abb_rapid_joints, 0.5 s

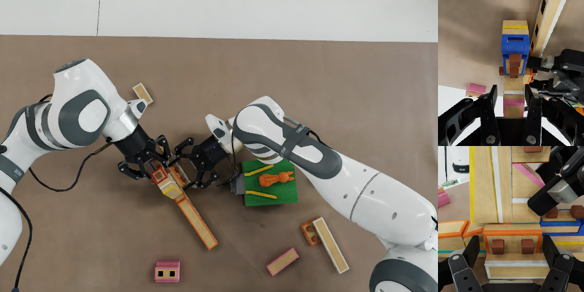R joints -4 58 41 -84 43 111 -123, 482 103 41, -57 78 -25, 81 58 -2, 79. L joints -6 28 -14 -94 -27 91 -43, 489 145 92, -58 -40 -71, 58 -82 -1, 47. Camera 452 1 864, 15 -2 -99, 0 -100 2
T_ROB_R: MoveAbsJ [-3.9,58.2,40.6,-84.2,43.1,111.3,-122.7], vmax, fine, tool0;
T_ROB_R: g_MoveTo 79.4;
T_ROB_L: MoveAbsJ [-5.9,27.5,-13.8,-94.5,-26.6,90.7,-43.4], vmax, fine, tool0;
T_ROB_L: g_MoveTo 47.4;

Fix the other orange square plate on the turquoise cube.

T_ROB_R: MoveAbsJ [-7.2,53.9,40.1,-85.6,41.5,108.4,-121.0], vmax, fine, tool0;
T_ROB_R: g_MoveTo 78.9;
T_ROB_L: MoveAbsJ [-4.8,29.5,-13.3,-87.0,-26.3,85.1,-44.8], vmax, fine, tool0;
T_ROB_L: g_MoveTo 47.6;
